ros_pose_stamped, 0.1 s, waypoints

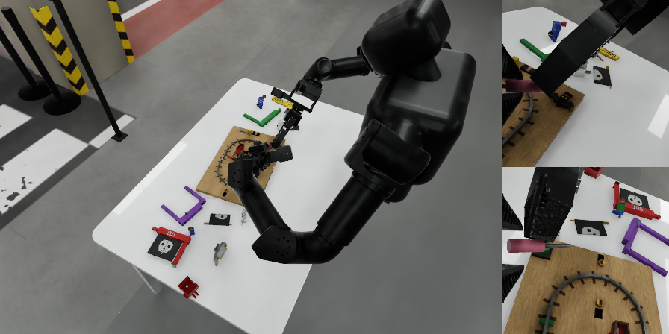R 380 -18 198, 19 73 -66, 37 -67 -64, 30. L 396 10 198, 17 -80 -57, -51 42 -75, 11. Camera 49 745 1082, 31 -55 -78, -87 -50 0
right_pose: {position: {x: 0.3795, y: -0.0180, z: 0.1979}, orientation: {x: -0.900, y: -0.139, z: -0.164, w: 0.379}}
right_gripper: {position: 0.0303}
left_pose: {position: {x: 0.3960, y: 0.0100, z: 0.1983}, orientation: {x: 0.277, y: -0.842, z: 0.461, w: 0.049}}
left_gripper: {position: 0.0113}

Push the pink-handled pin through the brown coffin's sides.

right_pose: {position: {x: 0.3794, y: -0.0164, z: 0.1980}, orientation: {x: -0.900, y: -0.138, z: -0.164, w: 0.380}}
right_gripper: {position: 0.0000}
left_pose: {position: {x: 0.3958, y: 0.0098, z: 0.1977}, orientation: {x: 0.278, y: -0.842, z: 0.460, w: 0.049}}
left_gripper: {position: 0.0000}
